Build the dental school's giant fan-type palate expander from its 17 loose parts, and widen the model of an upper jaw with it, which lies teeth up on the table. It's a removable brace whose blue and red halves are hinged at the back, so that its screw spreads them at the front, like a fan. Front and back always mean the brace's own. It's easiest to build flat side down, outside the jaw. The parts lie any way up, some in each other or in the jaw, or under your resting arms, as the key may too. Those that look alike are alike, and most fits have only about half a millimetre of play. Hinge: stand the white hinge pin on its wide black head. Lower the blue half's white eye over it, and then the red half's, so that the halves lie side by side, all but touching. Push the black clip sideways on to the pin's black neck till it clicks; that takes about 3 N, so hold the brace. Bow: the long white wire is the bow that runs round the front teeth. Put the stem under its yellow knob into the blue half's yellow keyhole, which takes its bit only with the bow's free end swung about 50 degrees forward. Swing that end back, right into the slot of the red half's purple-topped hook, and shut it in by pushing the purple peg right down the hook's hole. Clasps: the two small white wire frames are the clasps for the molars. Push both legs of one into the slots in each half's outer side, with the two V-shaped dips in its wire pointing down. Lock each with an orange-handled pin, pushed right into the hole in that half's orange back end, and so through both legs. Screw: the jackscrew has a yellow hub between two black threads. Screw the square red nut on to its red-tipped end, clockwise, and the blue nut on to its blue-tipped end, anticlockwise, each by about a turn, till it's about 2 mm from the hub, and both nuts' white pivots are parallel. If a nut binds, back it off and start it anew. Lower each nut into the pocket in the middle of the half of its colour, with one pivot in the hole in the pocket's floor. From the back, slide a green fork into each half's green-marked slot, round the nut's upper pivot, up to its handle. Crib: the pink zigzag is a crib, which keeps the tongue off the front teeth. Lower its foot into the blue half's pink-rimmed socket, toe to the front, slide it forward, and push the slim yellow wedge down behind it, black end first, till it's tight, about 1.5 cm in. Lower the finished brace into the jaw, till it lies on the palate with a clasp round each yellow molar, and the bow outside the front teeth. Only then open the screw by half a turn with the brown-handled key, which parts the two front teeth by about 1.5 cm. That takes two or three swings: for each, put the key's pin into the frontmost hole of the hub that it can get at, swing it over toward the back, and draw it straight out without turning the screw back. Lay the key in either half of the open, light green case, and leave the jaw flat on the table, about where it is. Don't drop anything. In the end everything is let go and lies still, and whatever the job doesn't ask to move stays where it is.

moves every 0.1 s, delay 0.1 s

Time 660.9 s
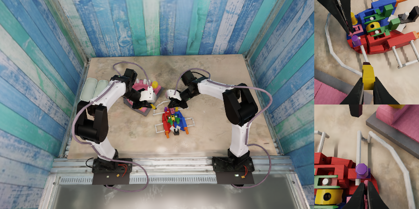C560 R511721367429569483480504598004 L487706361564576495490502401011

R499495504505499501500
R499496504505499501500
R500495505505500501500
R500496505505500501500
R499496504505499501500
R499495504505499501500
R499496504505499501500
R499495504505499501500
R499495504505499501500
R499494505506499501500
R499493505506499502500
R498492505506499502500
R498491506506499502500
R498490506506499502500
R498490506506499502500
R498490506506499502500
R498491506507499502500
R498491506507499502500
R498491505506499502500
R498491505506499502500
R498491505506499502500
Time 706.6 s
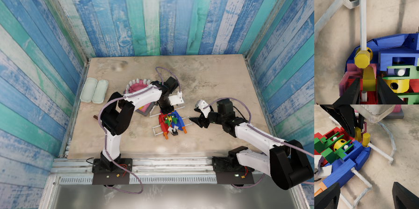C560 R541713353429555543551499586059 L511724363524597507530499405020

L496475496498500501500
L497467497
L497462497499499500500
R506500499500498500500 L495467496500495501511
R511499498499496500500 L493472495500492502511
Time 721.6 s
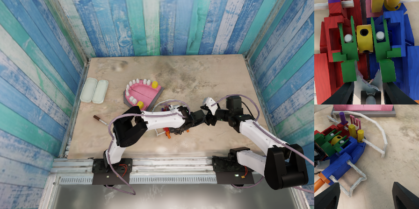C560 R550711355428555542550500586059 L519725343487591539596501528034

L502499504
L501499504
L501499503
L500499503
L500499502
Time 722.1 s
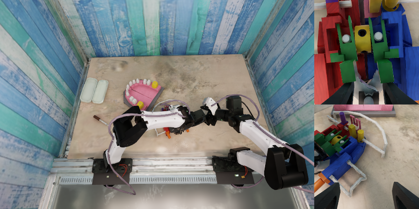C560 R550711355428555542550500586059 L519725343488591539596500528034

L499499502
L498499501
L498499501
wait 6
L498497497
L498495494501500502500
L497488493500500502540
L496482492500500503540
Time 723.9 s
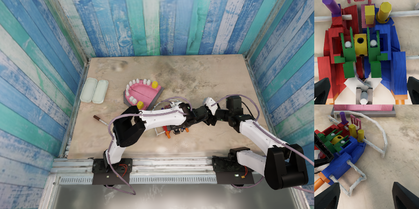C560 R550711355428555542550500586059 L520718345487590541596501528090

L493487500486500496500
L492489502483500495500
L493491501481501494500
L495492498481502494500
L497493497481502494500
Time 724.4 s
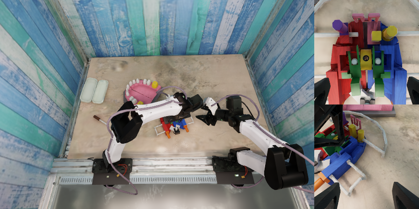C560 R550711355428555542550500586059 L515715353489594531595501533090

L499496497483502494500
L502500497485501494500
L504510493488502496500
L506516489490503497500
L507518487492503497500
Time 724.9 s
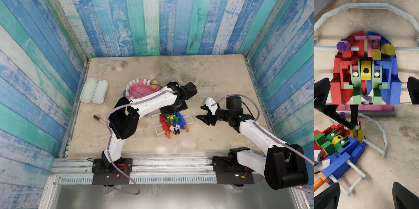C560 R550711355428555542550500586059 L513713359493597524594499534090

L508515487493503497500
L506517486493502498500
L505518486492502498500
L503520486492501499500
L502522485491501499500
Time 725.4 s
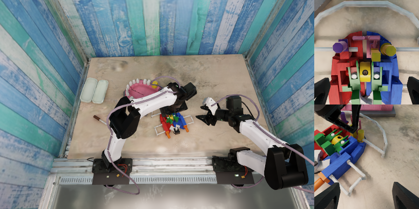C560 R550711355428555542550499586059 L514715359493597524594499534090

L502520485492501499500
L503517485492502498500
L505514486492502498500
L506512486493502498500
L506512486493501498500
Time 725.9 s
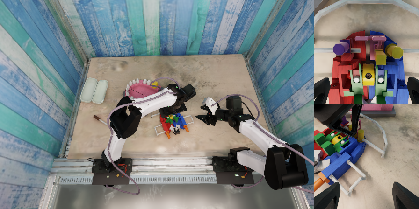C560 R550711355428555542550499586059 L513717359492597523594500534090

L506511486493501498500
L505510487493501498500
L504507489495501498500
L503504492497501499500
L502501496
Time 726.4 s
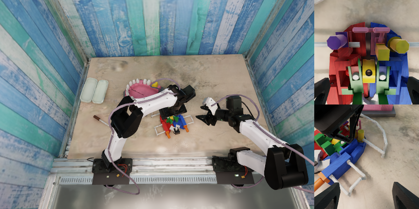C560 R550711355428555542550499586059 L513721356493598517594501533090

L502499499
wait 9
L500501502
L501503503501500499500
L501505503
L501508504
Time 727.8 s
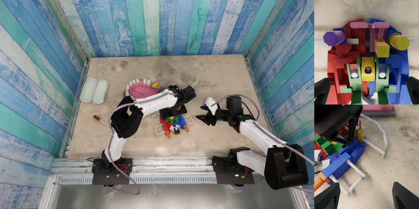C560 R550711355428555542550499586059 L514721356495598517594499533090

L499511503
L498514502
L497512501
L496512500
L495511500
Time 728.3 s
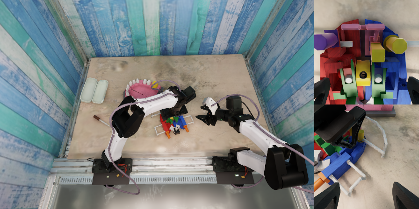C560 R550711355428555542550499586059 L515723356496598517594498533090

L493512499
L492512498
L492512498
L493512498498500503500
L493512497498500503500
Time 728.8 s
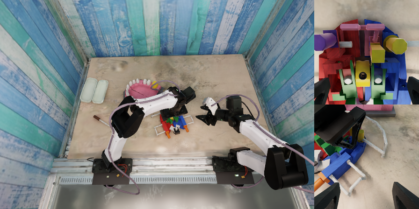C560 R550711355428555542550499586059 L515723356496598518594498533090

L493512497498500503500
L493512497498500503500
L492512498498500503500
L492512498498500503500
L493512498498500503500
L493512497498500503500
L493512497498500503500
L493512497498500503500
L492512498498500503500
L493508497497501504500
L494503495497502504500
L496499496497502504500
L497495497498502503500
L496493498498501502500
L494491498
L494492499
L494493499500501500500
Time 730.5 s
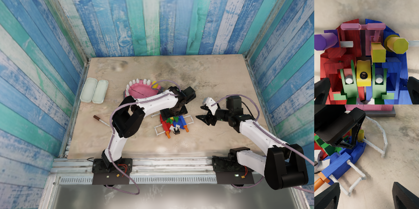C560 R550711355428555542550499586059 L515723356495598517595499532090

L494495499
L493497498499501501500
L493497498
L494497498
L494497498
L494497498
L494497498
L494497498
L495496498
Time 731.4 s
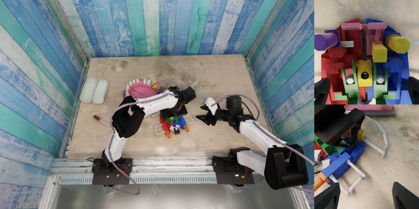C560 R550711355428555542550499586059 L515723356495598517595500531090

L495496498
L495497498
L496496499
L497496500
L499495501
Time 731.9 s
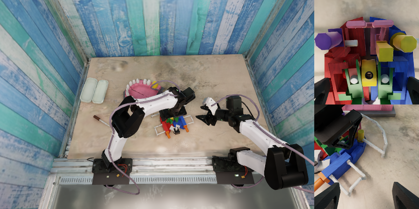C560 R550711355428555542550499586059 L513724355493599516595501531090

L500495501
L501496500
L502498500
hold
hold
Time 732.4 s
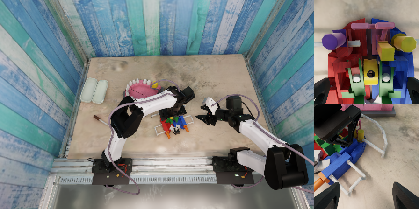C560 R550711355428555542550499586059 L513722355494599516595500531090

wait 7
L502501501
L502502502
L502504502
L503505502501500499500
L502506502
L501507502
L501507502
L501507502
L501507501
L501507501
L500507501
L499506500
L499504500
L499503500
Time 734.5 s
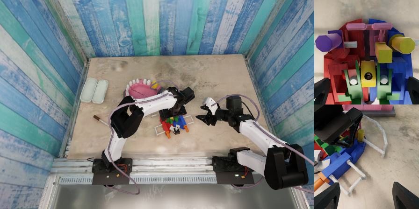C560 R550711355428555542550499586059 L514724356495598517595499531090

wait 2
L500502501
L501504502
L500506502
L499508501
L498508501
